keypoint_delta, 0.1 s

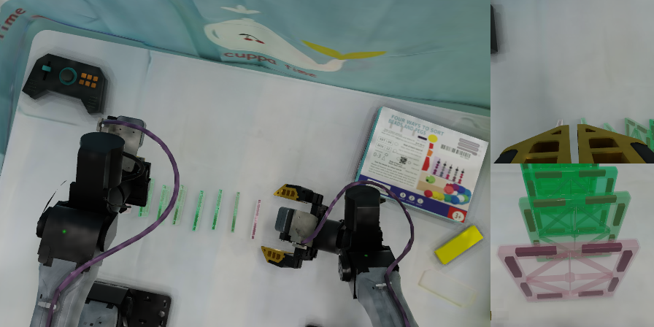R 59 1033 -20, -87 45 22, 24 -1 97, 92. L -184 916 83, 9 88 46, 98 0 -19, 0. Camera 1087, 1 100 9, 100 -1 0

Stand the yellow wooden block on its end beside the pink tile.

R515478487496500509513504514 L500500500500500500500500500
